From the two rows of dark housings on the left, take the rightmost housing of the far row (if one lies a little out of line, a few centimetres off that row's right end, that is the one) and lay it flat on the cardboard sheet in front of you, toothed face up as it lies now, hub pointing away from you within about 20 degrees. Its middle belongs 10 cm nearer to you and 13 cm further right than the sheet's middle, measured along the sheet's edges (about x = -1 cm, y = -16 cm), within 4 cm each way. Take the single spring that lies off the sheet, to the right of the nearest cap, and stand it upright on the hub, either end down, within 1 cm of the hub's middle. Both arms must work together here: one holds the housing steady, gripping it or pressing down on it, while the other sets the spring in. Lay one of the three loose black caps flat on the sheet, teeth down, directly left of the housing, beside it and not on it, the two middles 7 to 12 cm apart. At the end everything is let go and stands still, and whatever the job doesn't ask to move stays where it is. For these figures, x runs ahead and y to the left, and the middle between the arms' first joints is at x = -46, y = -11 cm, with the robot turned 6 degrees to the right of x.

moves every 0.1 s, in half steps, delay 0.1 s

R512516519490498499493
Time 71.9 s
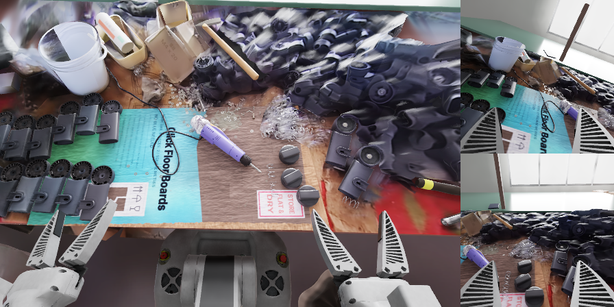C566 R557615272502537593600500498119e534576114 L429616274503537593594468510119e441572112

R526530539482496499493
R528528554479494499485
R527528562479494499489
R527524564480494501500
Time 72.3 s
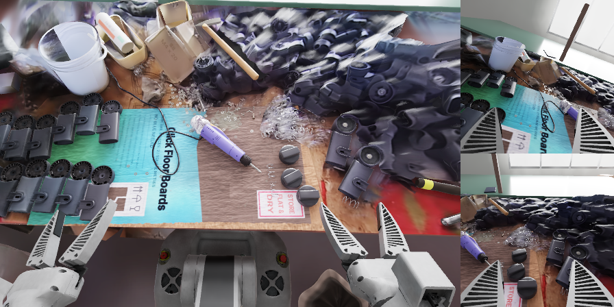C566 R564623279500553585600499501099e542595130 L429616274503537593594468510119e441572112

R514508543489496500500
R517510543489496500490e569548604
R524528547486492500490e638524595
R529516536486496495495
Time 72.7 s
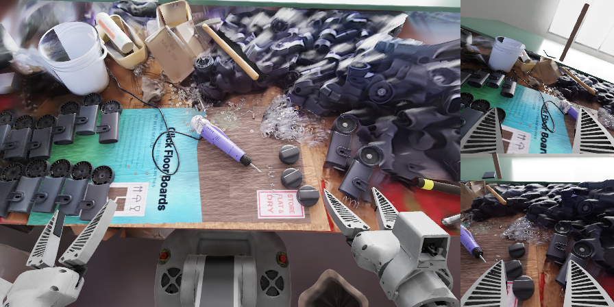C566 R567628287495561579600501505089e557608152 L429616274503537593594468510119e441572112

R535520539480496495500e659478588
R533516529483498495500e626474567
R549528535479498493489e634460586
R556540542473496494489e628448597
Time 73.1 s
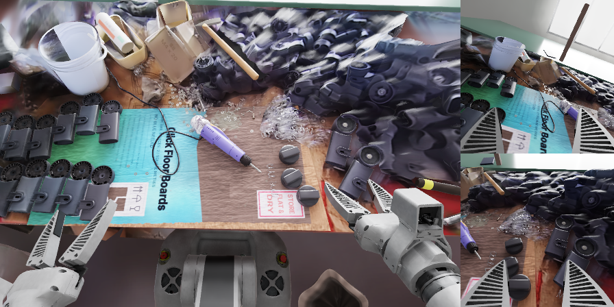C566 R570633292494570571600501508082e578606166 L429616274503537593594468510119e441572112

R552534538476496494500
R540518524477508498500
R524516509475520503500e567446560
R527516506473526502494e613384538
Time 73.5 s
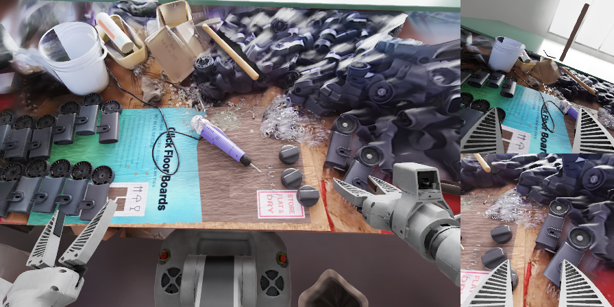C566 R574641295494582557600505504077e596595181 L429616274503537593594468510119e441572112

R542516502473528499494
R539518493470526499494
R535518492472526501500e562366556
R541506500476526499495
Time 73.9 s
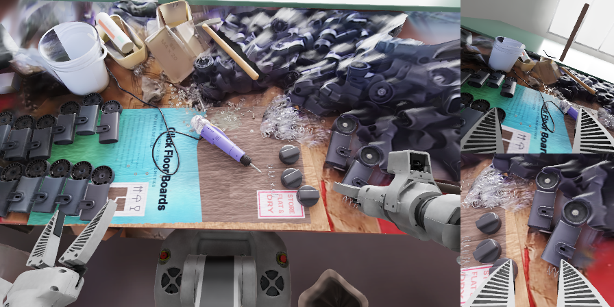C566 R578647292500593536599506484068e612573189 L429616274503537593594468510119e441572112

R533502503477526501500
R533486518480526501495
R529482525485526507500e507438559
R523472531490522502500e506436552
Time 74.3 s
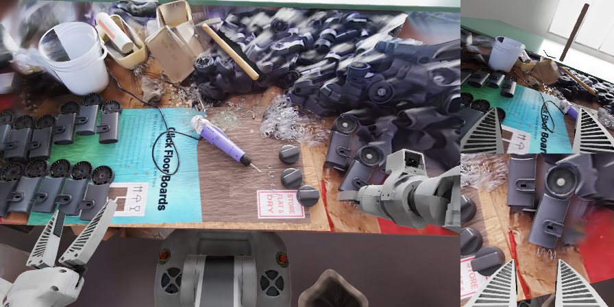C566 R581655286501598519596504472061e616560198 L429616274503537593594468510119e441572112

R518466533494520500500e503432547
R516466529492520500500e499428551
R516468526490522502500e496428554
R516468526490522502500e494434552
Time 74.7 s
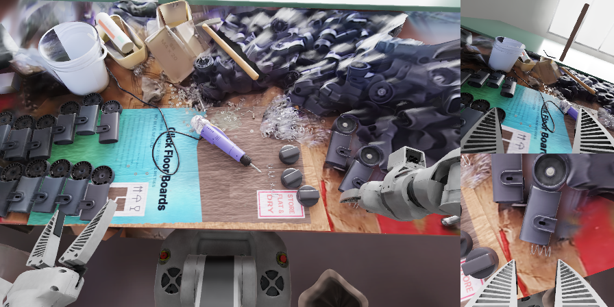C566 R582657284502599511593503464061e616554204 L429616274503537593594468510119e441572112

R516468529490520502500e494440550
R516466535494516500500e493450543
R514466541499512499495e494464536
R505478530499508501495
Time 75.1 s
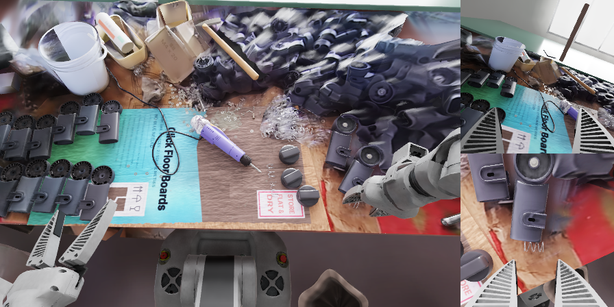C566 R584654286502600504589500455058e616547210 L429616274503537593594468510119e441572112

R503496508494508503500
R501502499496504502500
hold
hold
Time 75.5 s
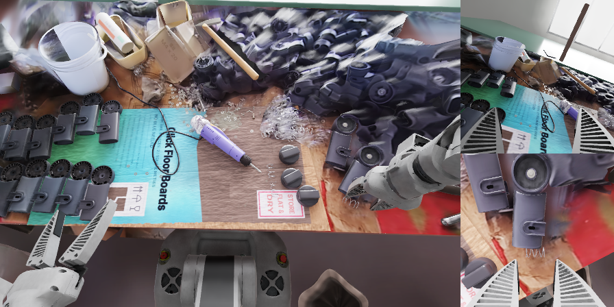C566 R585654287501600501588500452056e615546214 L429616274503537593594468510119e441572112

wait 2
R497522503499496499500
R497542506499494499500
R501552501
R501552499
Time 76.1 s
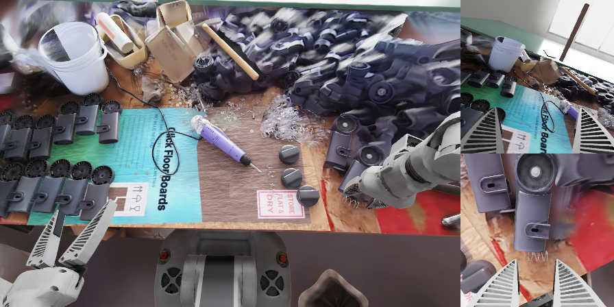C566 R584660288501600501589500454056e614546216 L429616274503537593594468510119e441572112

R503544497e495492517
R503534497e496486516
R502508521
R502508516
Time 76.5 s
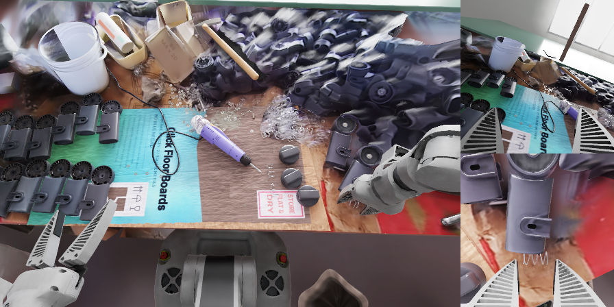C566 R584667287501600500589500454056e613546219 L429616274503537593594468510119e441572112

R504510504
R506510500
R506506500500500500495e499486507
R503504500500500500495e499486507
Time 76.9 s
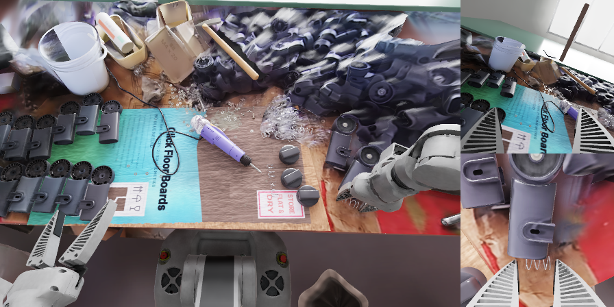C566 R585669286501600499589499454053e612545220 L429616274503537593594468510119e441572112

R500492514503500500495
R499498507503500500495
R499500504500500500495
R501502501500500500495
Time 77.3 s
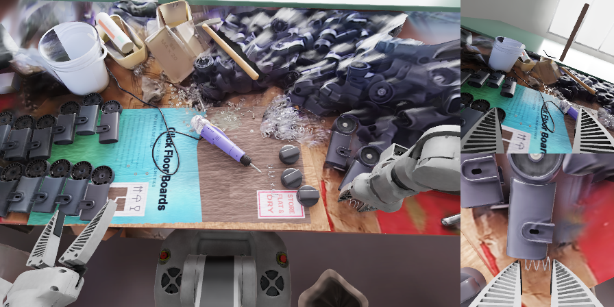C566 R585668288501600501589499454045e612544220 L429616274503537593594468510119e441572112

R499502499500500500495
R498500496500500500495
R501500499500500500495
R504500501500500500495
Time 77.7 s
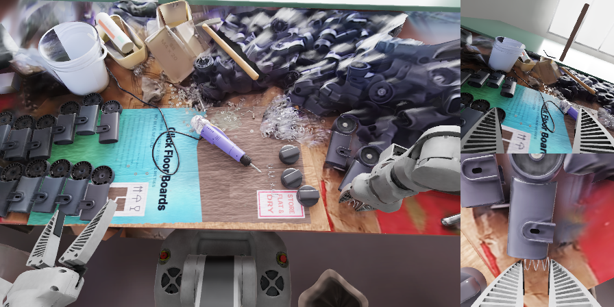C566 R584668288501600501589500454036e612544220 L429616274503537593594468510119e441572112

R501500501500500500495
hold
hold
hold
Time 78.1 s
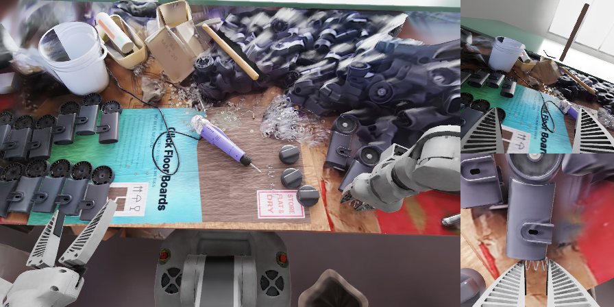C566 R584668288501600501589500454033e612544220 L429616274503537593594468510119e441572112

hold
R491496489500498500500
R483492481500494500500
R490494488
R490496493501490499500
R490498493501484499500e497478509
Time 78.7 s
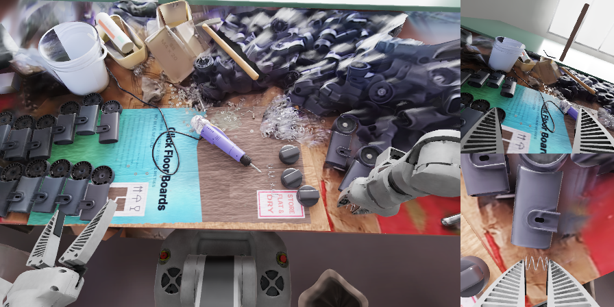C566 R581667285501600501591500459033e613543219 L429616274503537593594468510119e441572112

R488498492500484500500e496474513
R489488512503488500500
R493496504503492500500
R493502496500494500500
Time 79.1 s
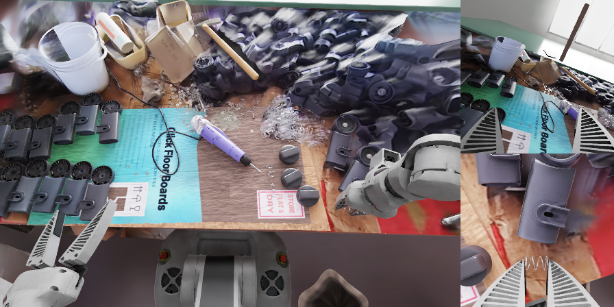C566 R579667284501600501594500467033e613540220 L429616274503537593594468510119e441572112

R493504493500496500500e497486509
R493506493500494500500e496484510
R490496507503494500500
R496498504501496499521
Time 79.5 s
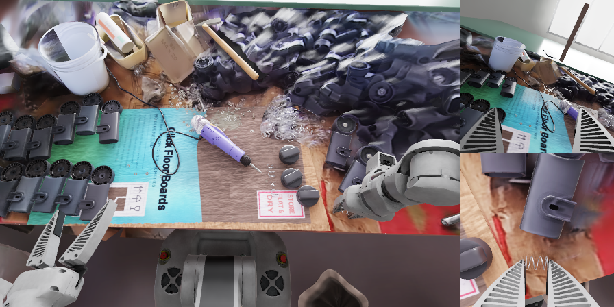C566 R578668282500600501595500470033e612539221 L429616274503537593594468510119e441572112

R499500501500500500521
R503500503500500500512
hold
hold
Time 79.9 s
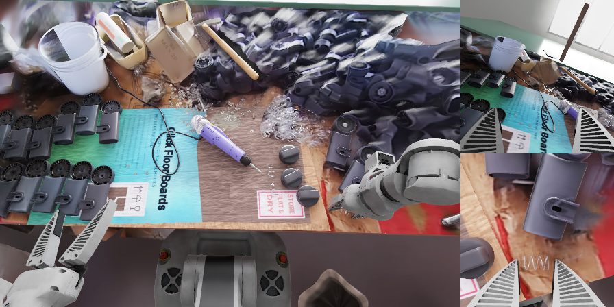C566 R578668282501600501596500470053e612538222 L429616274503537593594468510119e441574112

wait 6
R497484500499496499500 L496506510496500502500
R496468502499490499500 L492512520492502503500
R493468504496478499500 L487514534489502503500e450580549
R494480506493468496500 L486516544487502502500e442600572
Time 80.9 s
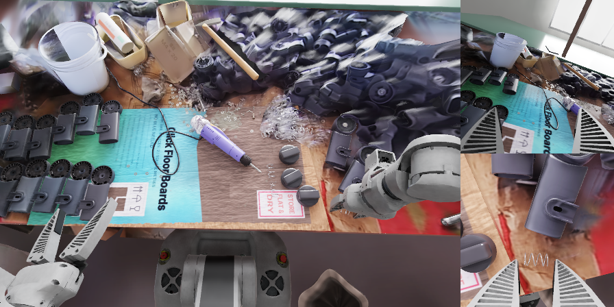C566 R577664282501600499598499478053e611537224 L426619276502543590595470512119e438582119

R499488507491462495500 L487518554485504505492
R496492504491462495500 L485518560482504505492
R494494500491462495496 L483514564482504505494e455616664
R494494500491462495500 L483512567483504506500e385566639
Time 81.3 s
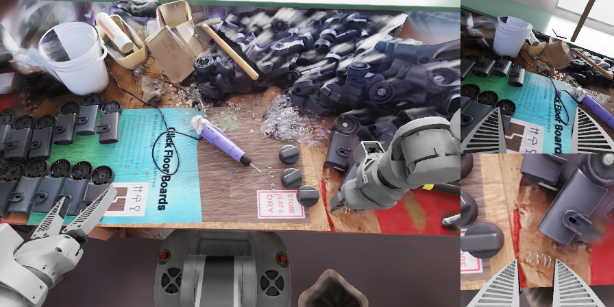C566 R576662284506600494600495505052e606534232 L423625285503556583595473514110e428601139

R496494499490462496500 L473518566482504508495
R496494499490462496500 L464530565476504511500e330504639
R496494499491464495500 L452536571471504511495e270444638
R494494500491464495500 L444536576469502512500e194332640
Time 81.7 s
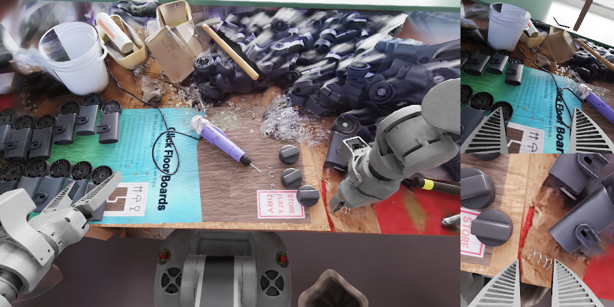C566 R575660284511599490595493531049e601533239 L424629295506563578596476512103e406603159

R494494500490462496500 L433546574465500514494e206260653
R496494499489462495500 L427558568459498517500e270254667
R494494497490464493494 L417564570458496518495e338270680
R493494499491464495494 L403554576461494521500e400302678
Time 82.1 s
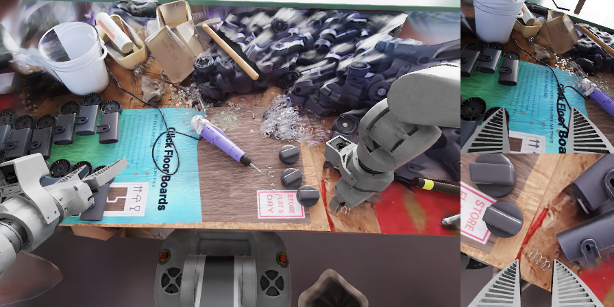C566 R575659285518598488583492556046e595532245 L424637305509575566597479510095e375582180

R491494497490464496500e468476525 L396534583469494521495e453346660
R493494496490464496500e465468525 L408500592482494519500
R489488512493462496500 L451492583486498509495
R488490510493462496500 L465490583486502506500
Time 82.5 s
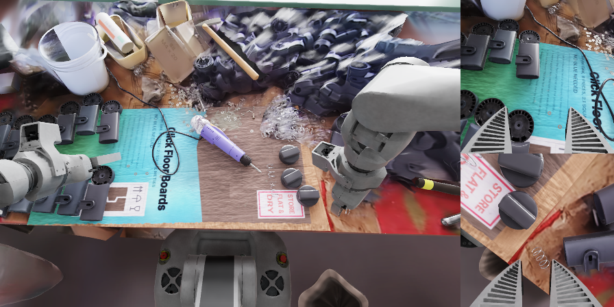C566 R573658285524596487565494576043e589529249 L410648316500589547599492515089e367560206

R494494503496478499500 L475478561496500504500
R496494502496480499500e476464511 L482476557497500503500
R497494506497476497500e471460514 L485508539489502503500e521480562
R488488516499474499500 L487498546490502502500
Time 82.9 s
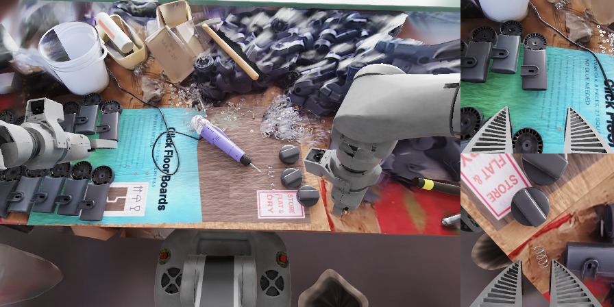C566 R573657284528595486553497585043e585526252 L406650323497592540599497515087e370557219

R493492510497478497495 L494490544494500500494
R494494506496482499495 L498498531494500500494
R496496504496484499500 L496502524496502502500e515474536
R496496504499488499500e483480506 L493502519496502502500e512468531
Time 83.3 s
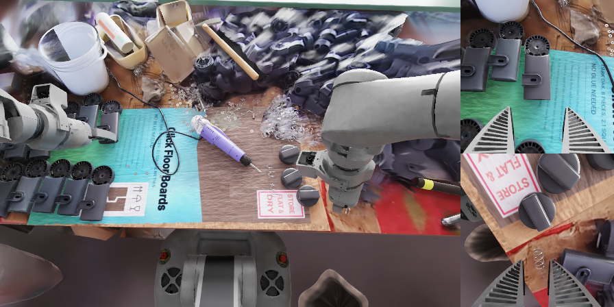C566 R572656286531594488539499592038e581521254 L405653329497594533599499513081e374554229

R497496503500490500500e485480505 L488484527
R493496504500492500500 L493488521500500500500
R496496504500492500500 L499502510496502502500
R499498504499492499500 L499504510e511476524
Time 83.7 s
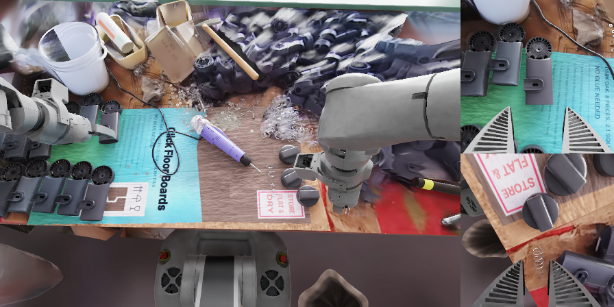C566 R572655286532594489534499594038e579519254 L403651332496595532599499514081e376551233

R499498504499492499500 L497502511497500503500e511470524
R499500504 L493484521
L500486517
L503498506
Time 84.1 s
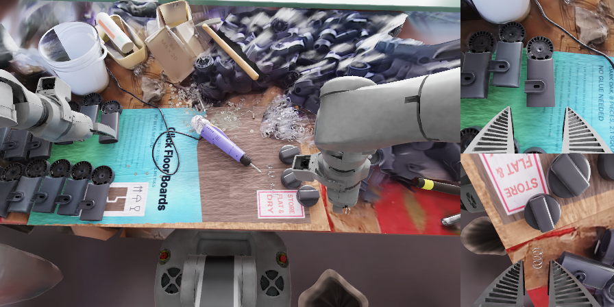C566 R571655286534594489530500595038e578518255 L402652334495595530599501514081e378548237

hold
hold
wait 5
R508518500 L500520508
R518536498499502501500 L502542518500498497500
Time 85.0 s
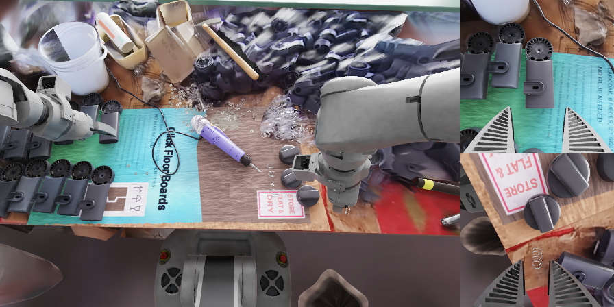C566 R572656287534594490530499595038e578519255 L402653335495595531599501514081e379549238

R520546491 L505552518
R515544487 L502552513
R511538488 L502542507
R508532491 L502532504
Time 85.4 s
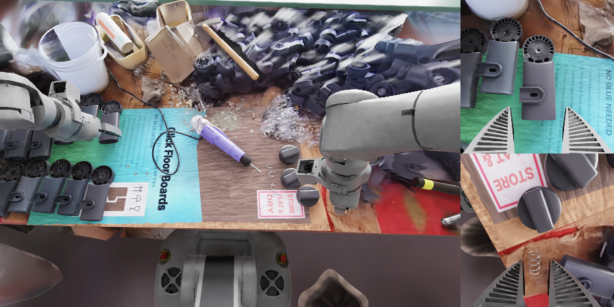C566 R575664286533594489531500595038e579523255 L402662338496595531599499515081e382551241

R507524493 L501522501
R506518494 L501518501
R504512496 L500514500
R503510494 L499510499
